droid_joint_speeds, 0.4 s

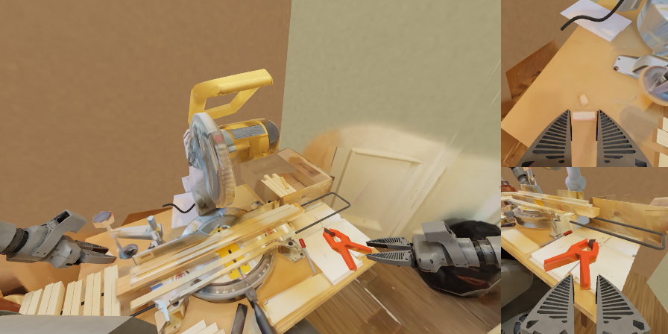R joints -45 -75 -67 -56 62 37 67, 297 -354 38, 35 78 -52, 92 -40 1, 42. L joints 114 71 -30 -90 -34 29 -48, 260 522 23, 43 -27 -86, -54 -84 0, 46. Base. Camera -123 32 636, 83 3 -55, 3 -100 0

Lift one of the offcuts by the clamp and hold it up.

[0.00, 0.00, 0.00, 0.00, 0.00, 0.00, 0.00, 0.64, 0.00, -0.01, 0.00, -0.01, 0.01, 0.00, 0.00, 0.74, 0.000, 0.000, 0.000]
